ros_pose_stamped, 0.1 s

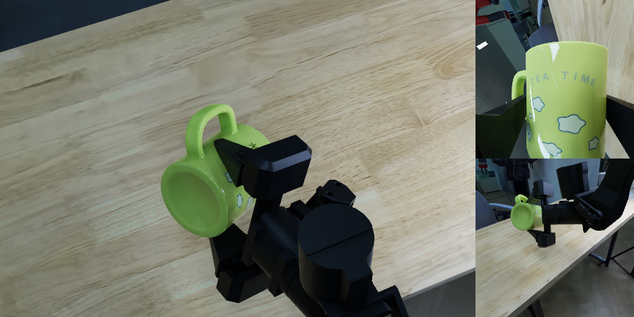R 531 47 132, 94 26 -24, -31 31 -90, 81. Camera 273 132 721, 41 -17 -89, -38 -92 0
pose: {position: {x: 0.5310, y: 0.0468, z: 0.1317}, orientation: {x: -0.520, y: 0.591, z: -0.271, w: 0.554}}
gripper: {position: 0.0806}

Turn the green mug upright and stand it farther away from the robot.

pose: {position: {x: 0.5597, y: 0.0622, z: 0.1386}, orientation: {x: -0.635, y: 0.452, z: -0.392, w: 0.488}}
gripper: {position: 0.0739}
